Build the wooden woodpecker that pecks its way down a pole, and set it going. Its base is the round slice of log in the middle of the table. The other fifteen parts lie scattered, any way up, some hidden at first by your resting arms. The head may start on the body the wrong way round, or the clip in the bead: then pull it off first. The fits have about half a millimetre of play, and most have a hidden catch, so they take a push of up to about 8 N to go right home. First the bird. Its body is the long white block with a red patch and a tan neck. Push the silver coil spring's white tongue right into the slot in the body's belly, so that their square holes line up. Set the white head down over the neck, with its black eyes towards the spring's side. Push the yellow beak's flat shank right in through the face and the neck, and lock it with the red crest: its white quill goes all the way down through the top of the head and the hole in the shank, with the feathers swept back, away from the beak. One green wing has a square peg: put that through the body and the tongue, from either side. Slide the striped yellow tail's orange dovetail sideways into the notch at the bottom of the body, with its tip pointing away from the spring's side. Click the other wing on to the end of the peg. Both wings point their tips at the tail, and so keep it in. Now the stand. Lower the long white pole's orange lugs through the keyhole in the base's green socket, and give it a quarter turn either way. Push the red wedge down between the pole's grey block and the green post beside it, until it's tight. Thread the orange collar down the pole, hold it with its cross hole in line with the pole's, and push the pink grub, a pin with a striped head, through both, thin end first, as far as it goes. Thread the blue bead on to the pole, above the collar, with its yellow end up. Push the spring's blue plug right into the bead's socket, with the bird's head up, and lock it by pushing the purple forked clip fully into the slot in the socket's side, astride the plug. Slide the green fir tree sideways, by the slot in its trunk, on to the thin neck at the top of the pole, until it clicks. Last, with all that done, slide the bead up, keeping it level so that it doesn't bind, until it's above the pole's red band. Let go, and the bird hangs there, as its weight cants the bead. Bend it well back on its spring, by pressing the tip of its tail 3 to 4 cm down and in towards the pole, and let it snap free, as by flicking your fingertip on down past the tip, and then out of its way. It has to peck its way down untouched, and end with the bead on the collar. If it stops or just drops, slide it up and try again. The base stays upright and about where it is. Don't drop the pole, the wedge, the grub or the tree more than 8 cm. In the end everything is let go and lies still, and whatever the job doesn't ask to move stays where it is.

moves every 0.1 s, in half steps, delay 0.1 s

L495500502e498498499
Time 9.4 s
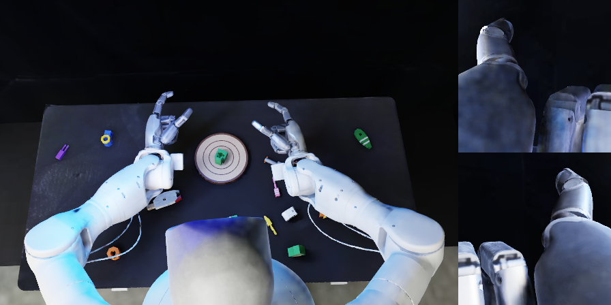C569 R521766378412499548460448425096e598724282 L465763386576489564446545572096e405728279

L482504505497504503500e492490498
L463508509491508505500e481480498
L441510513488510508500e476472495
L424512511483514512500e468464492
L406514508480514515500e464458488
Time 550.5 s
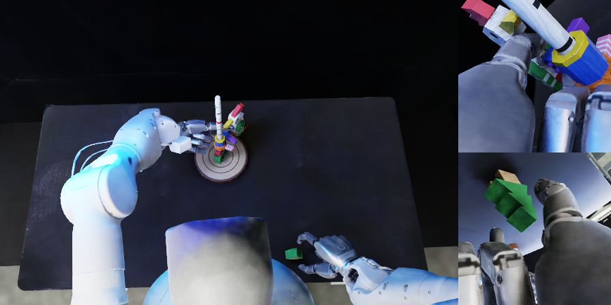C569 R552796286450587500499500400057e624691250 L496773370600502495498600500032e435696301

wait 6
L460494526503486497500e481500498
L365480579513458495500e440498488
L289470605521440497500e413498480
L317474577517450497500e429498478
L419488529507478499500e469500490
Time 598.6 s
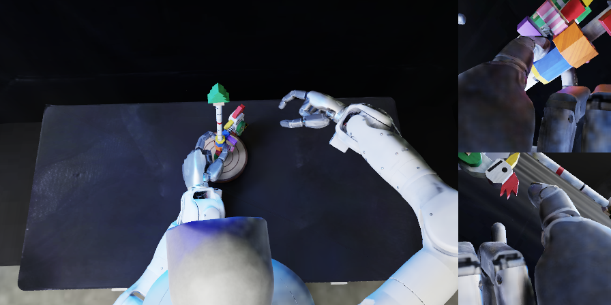C569 R536747371414550488500477403044e606695282 L492775363561526575423499564025e440765242

L500468500500514500490
L499466502503514499490
L500472500502514501490
L500470500500516500490
L500468500501516498490
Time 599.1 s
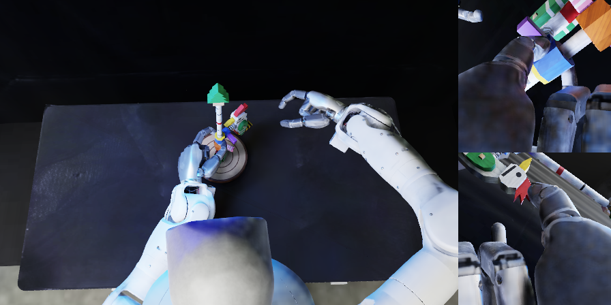C569 R536747371414550488500477403044e606695282 L492768363570526566432499573025e434764243

L500470500502514501490
L500472500500514500490
L500470500501514498490
L500468500502514501490
L500472500502514501490
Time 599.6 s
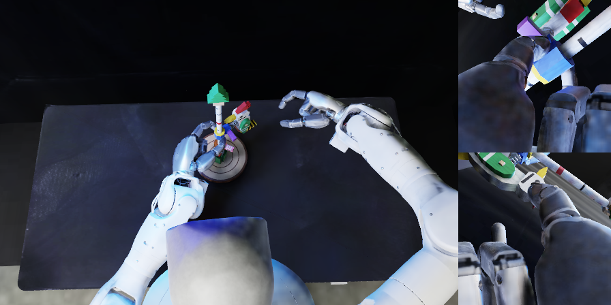C569 R536747371414550488500477403044e606695282 L492761363579526556442499582025e428762245

L499470502501514498490
L501464503503516499490
L500468500500516500490
L500468500501514498490
L500470500503514499490
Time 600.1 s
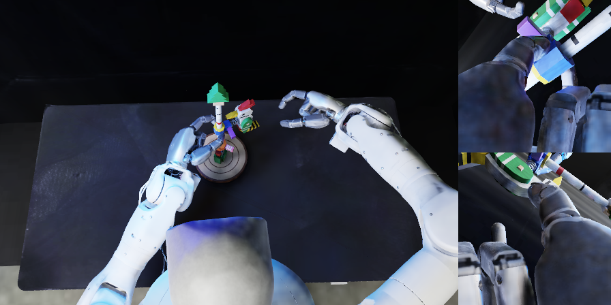C569 R536747371414550488500477403044e606695282 L492754363586527544454500589025e423760249

L500470500502514501490
L500468500500514500490
L500466500501514498490
L500470500501514498490
L500470500503514499490
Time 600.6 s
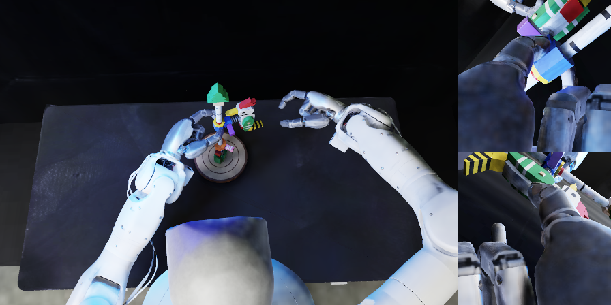C569 R536747371414550488500477403044e606695282 L492746363591527532466500594025e420757253

L501468498503516499490
L500468500501514498490
L500470500500514500490
L500468500500516500490
L500466500501516498490
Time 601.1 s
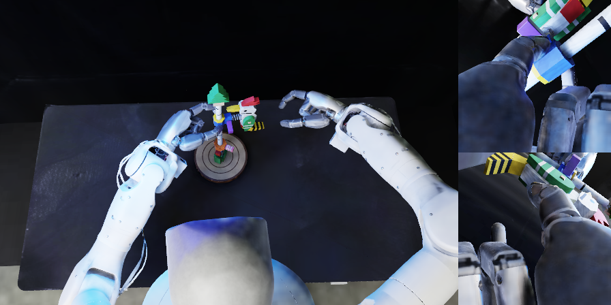C569 R536747371414550488500477403044e606695282 L492739363594527520480500598025e418754258

L500468500501514498490
L501482498501506498490
L500494500
hold
hold
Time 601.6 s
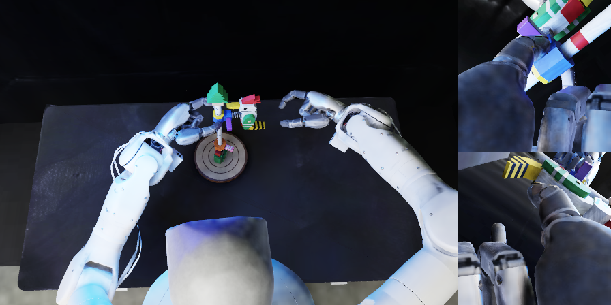C569 R536747371414550488500477403044e606695282 L492735364596526513487500599025e417752261

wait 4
L501498498500502500521
L501498498500502500521
L500500500500500500515
hold
hold
hold
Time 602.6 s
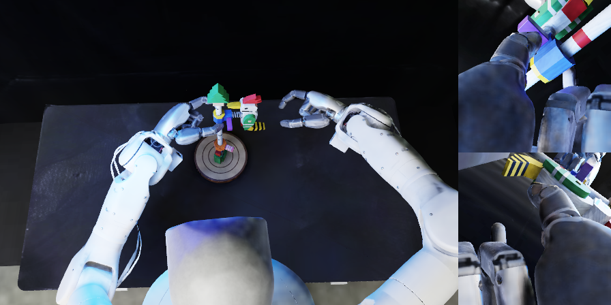C569 R536747371414550488500477403044e606695282 L492734363596526512487499599040e416752261

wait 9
R490500498500500500460 L489498499
R482500496502500501460 L479494497
R481498498502500501487 L478492496
R483498499 L479494497
R486498498 L479494497
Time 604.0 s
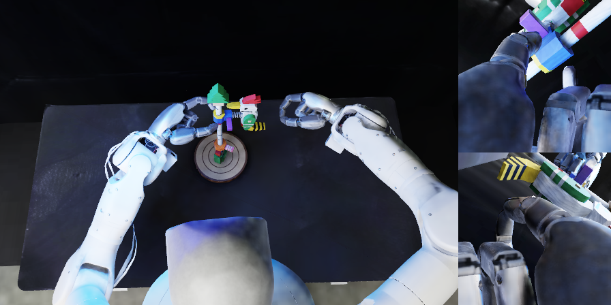C569 R532747370414549488500477403000e606695282 L488734363596527513487500599040e415752261

R487498499 L482494496
R491498500 L487494499
R491498500 L489494499
R489498499 L488494497
R490498498 L488496497
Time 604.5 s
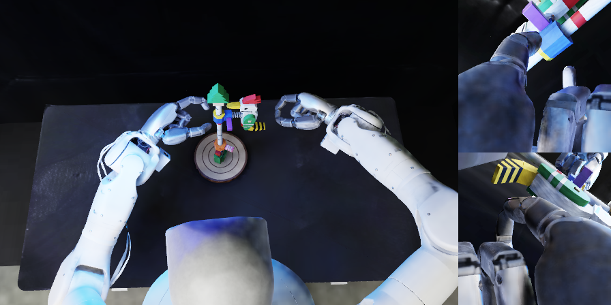C569 R530747369414549488500477403000e606695283 L484732362596527513487500599040e412751259

R492498498 L489496499
R493498501 L492496498
R493500501 L492496498
R494500499 L492496498
R494498499 L492496498
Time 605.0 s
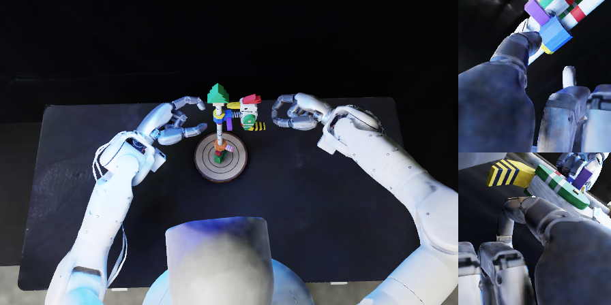C569 R528746369414549488500477403000e605695283 L482732362596527513487500599040e411750259

R494498499 L494496499
R494498499 L495496497
R496500500 L493496497
R496500500 L492498498
R494498499 L494498499
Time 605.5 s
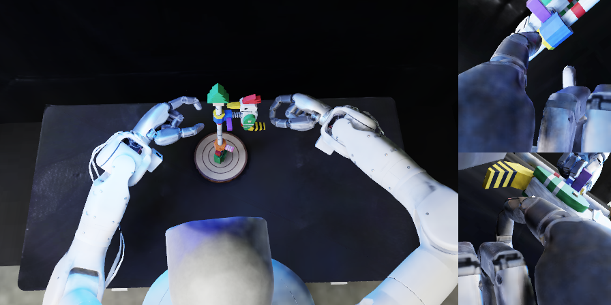C569 R526746369414549488500477403000e605695283 L480731362596527513487500599040e410750258

R494498499 L494496499
R496498500 L494496499
R496500500 L494496499
R495500502 L495498497
hold
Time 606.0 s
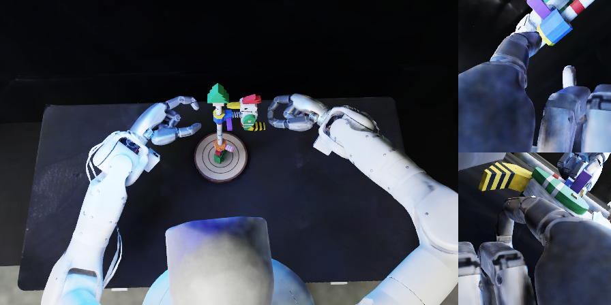C569 R525746368414549488500477403000e605695284 L478731362596527513487500599040e409750258

hold
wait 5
R491506496
R482512492501502498500
R481514489499504497500
R485518493
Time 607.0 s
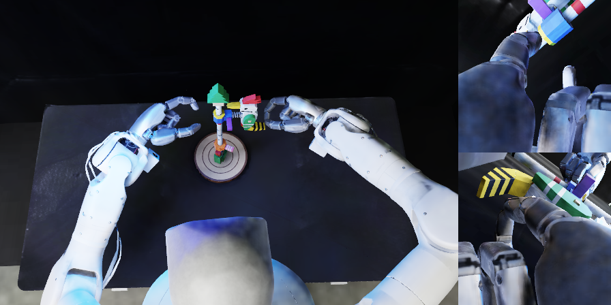C569 R522748368414550490499477403000e604695284 L478731361596526512487500599040e409750257

R487518499
R487518499
R493510497
R493508497
R490510498
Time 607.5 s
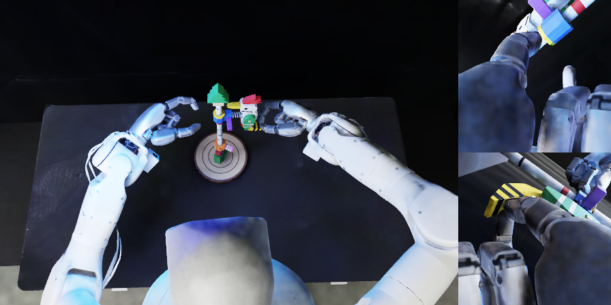C569 R519752367414550490498477403000e603696285 L478731361596526512487500599040e409750257

R490512498
R492510498
R492508498
R492508498
R492508498
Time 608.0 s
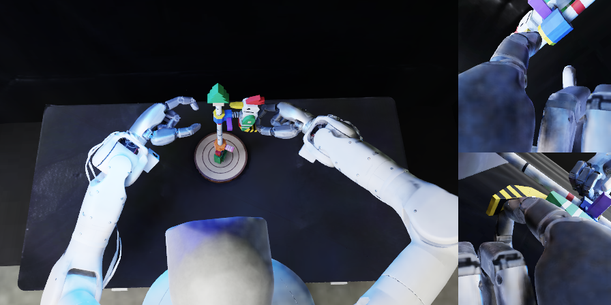C569 R517754367414550490498477403000e602698286 L478731361596526512487500599040e409750257

R494506499
R496506498
R496506498
R496506498
R498506499
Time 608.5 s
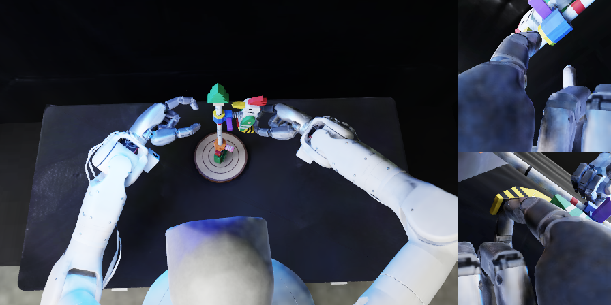C569 R516756367414550490498477403000e601698287 L478731361596526512487500599040e409750257

R498508499
R496506498
R496506498
R498506499
R496506498
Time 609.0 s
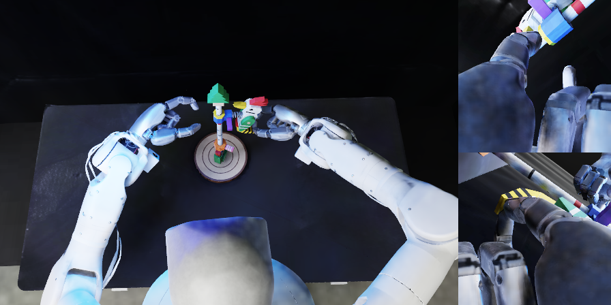C569 R515757367414550490498477403000e600699288 L478731361596526512487500599040e409750257

R496508498
R496508498
R498506499
hold
hold
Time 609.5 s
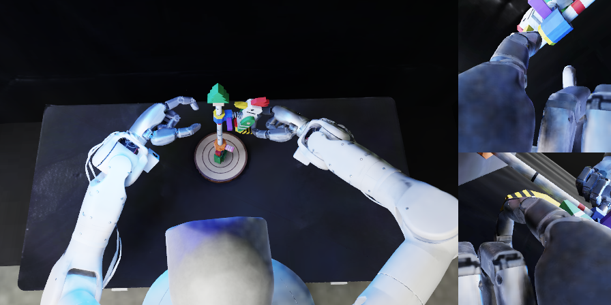C569 R514759367414550490498477403000e600700288 L478731361596526512487500599040e409750257

hold
hold
R520522505e498512499
R567566513e496534498
R601596511e495546496
R583578501e495538496
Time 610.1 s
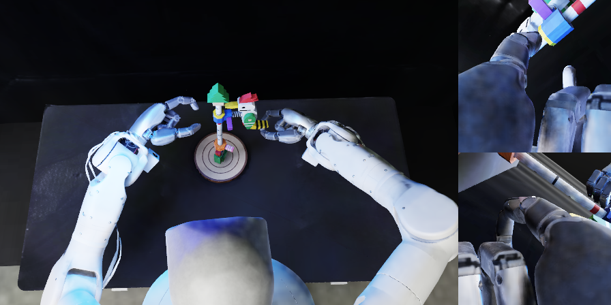C569 R524768368414550490498477403000e599704288 L478731361596526512487500599040e409750257

R534532498e498516499
R504506500
hold
hold
hold
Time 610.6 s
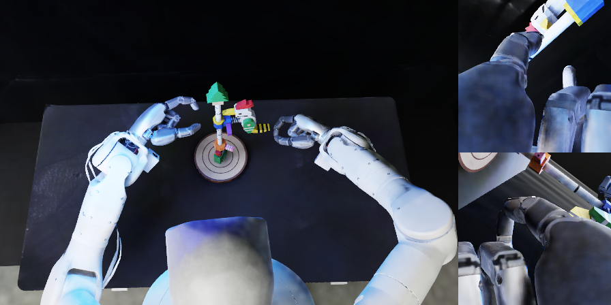C569 R532775368414550490498477403000e599708287 L478731361596526512487500599040e409750257

hold
hold
hold
hold
hold
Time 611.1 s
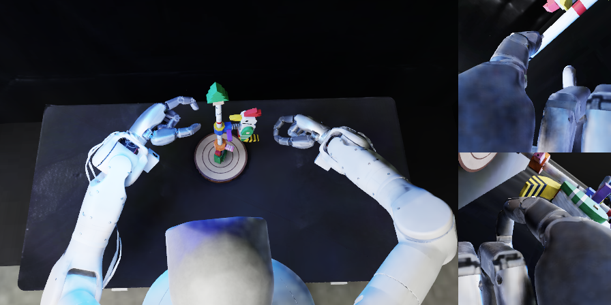C569 R532775368414550490498477403000e599708287 L478731361596526512487500599040e409750257

hold
hold
hold
hold
hold
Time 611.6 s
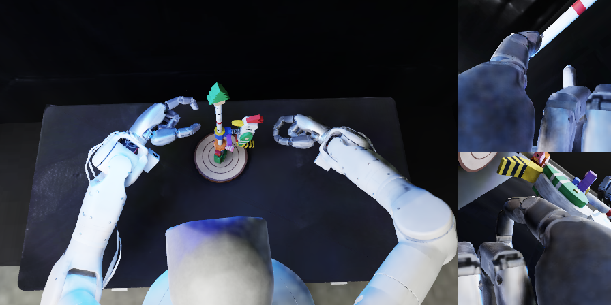C569 R532775368414550490498477403000e599708287 L478731361596526512487500599040e409750257

hold
hold
hold
hold
hold
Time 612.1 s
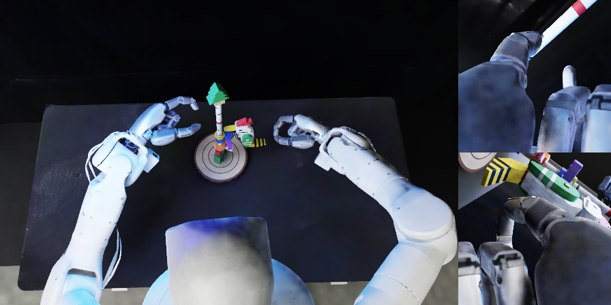C569 R532775368414550490498477403000e599708287 L478731361596526512487499599040e409750257

hold
hold
hold
hold
hold
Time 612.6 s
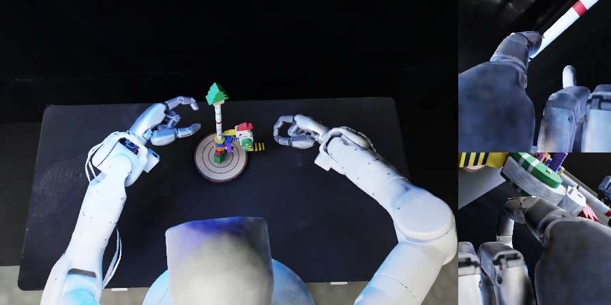C569 R532775368414550490498477403000e599708287 L478731361596526512487500599040e409750257

hold
hold
hold
hold
hold
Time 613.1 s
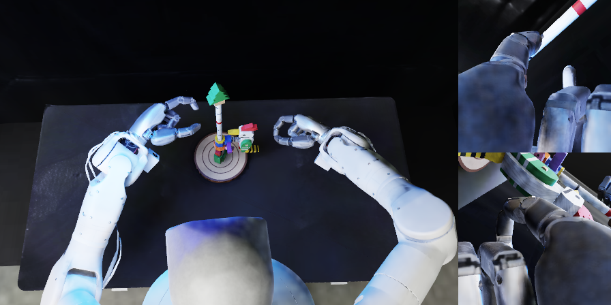C569 R532775368414550490498477403000e599708287 L478731361596526512487499599040e409750257

hold
hold
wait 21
R506502501500500500540 L493502501500500500519
R513506500500500500540 L487506500500500500519
R515508500500500500540 L486508498500500500508
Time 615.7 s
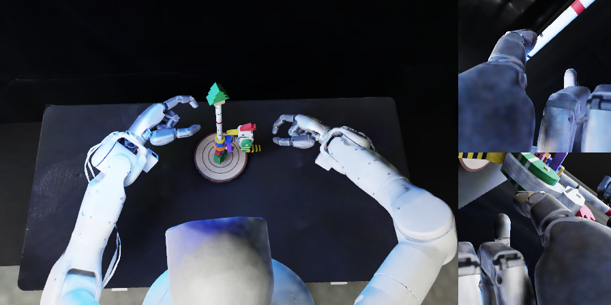C569 R532776369414550490498477403025e599708287 L477731361596526512487499599053e409749257

R514508502500500500524 L487506499
R511506501500500500510 L487506499
R509506500e506516492 L489506499
R511506501e507518490 L491506500
R512508499 L491504500
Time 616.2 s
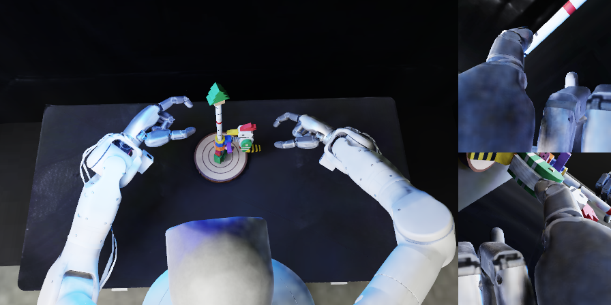C569 R535777369414550490498477403057e599710286 L474733361596526513487499599057e407749256

R509504500 L492504498
R508504502 L494504499
R506504501 L494502499
R504504500 L494502499
R507504499e503514493 L494504499
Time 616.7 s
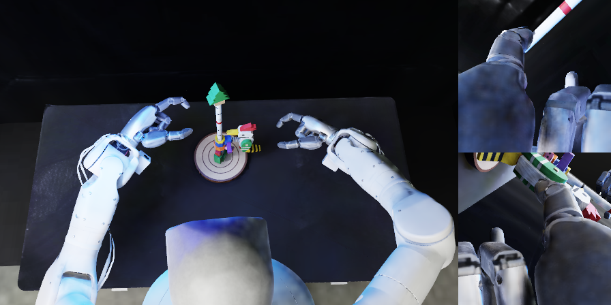C569 R538778369414550490498477403057e600712286 L472734361596526513487499599057e406749255

R507504499e504516491 L494504499
R508504502 L494502499
R506504501 L494502499
R506504501 L494504499
R506504501 L494504499
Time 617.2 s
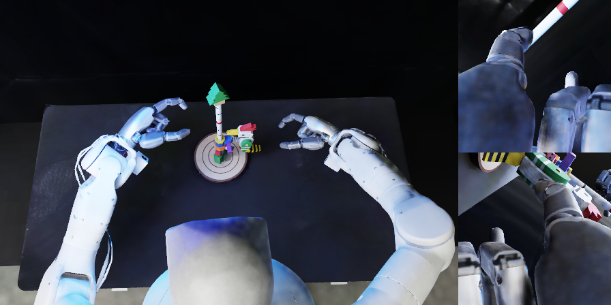C569 R539779369414550490498477403057e600714285 L470734361596526513487499599057e406749254

R507504499 L494504499
R504502500 L496502500
Re503512493
Re503512493
R503504499
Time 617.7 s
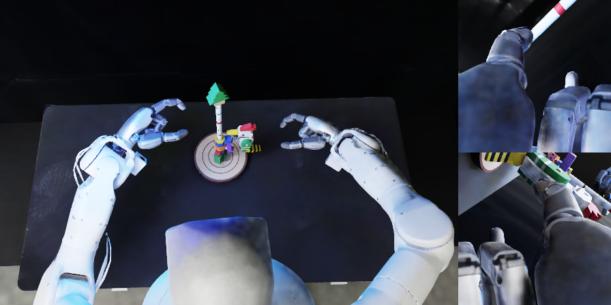C569 R540779369414550490498477403057e600715284 L469735361596526513487499599057e405749254

hold
hold
hold
hold
hold
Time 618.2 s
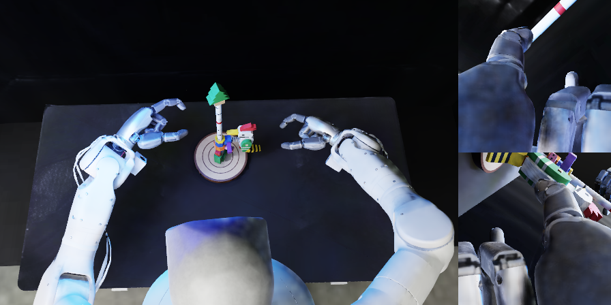C569 R540780369414550490498477403057e600715284 L469735361596526512487499599057e405749254

hold
hold
hold
hold
hold
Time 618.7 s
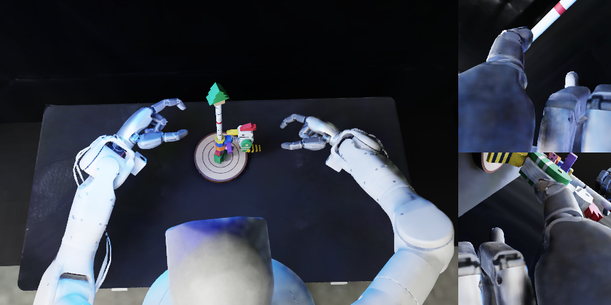C569 R540780369414550490498477403057e600716284 L469735361596526512487499599057e405749254

hold
hold
hold
hold
hold
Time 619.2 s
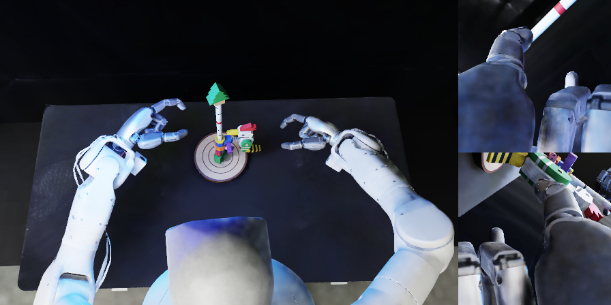C569 R540780369414550490498477403057e600716284 L469735361596526512487499599057e405749254

hold
hold
hold
hold
hold
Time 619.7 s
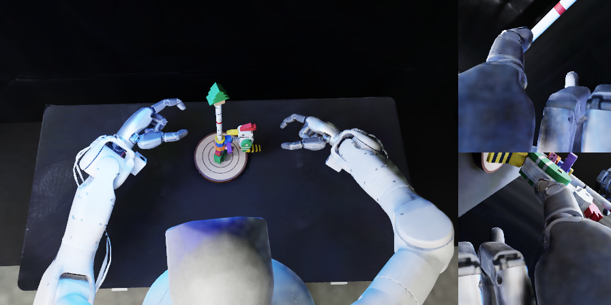C569 R540780369414550490498477403057e600716284 L469735361596526512487499599057e405749254

done
